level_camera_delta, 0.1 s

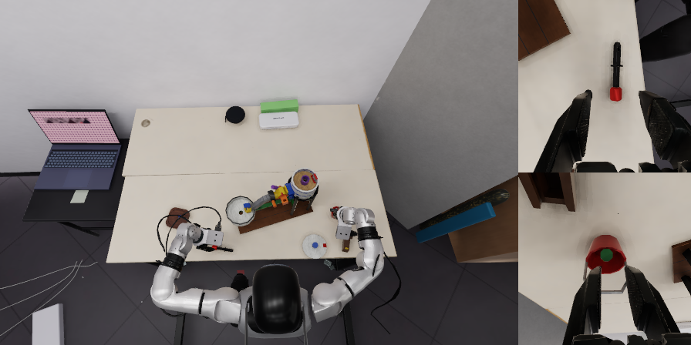R 314 1044 309, 3 96 27, -99 -1 12, 23. L -188 1023 195, 39 92 -3, -14 2 -99, 45. Camera 1116, -1 90 44, 100 1 0

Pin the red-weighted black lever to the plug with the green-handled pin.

R503501499500501499499 L487516499499500506501
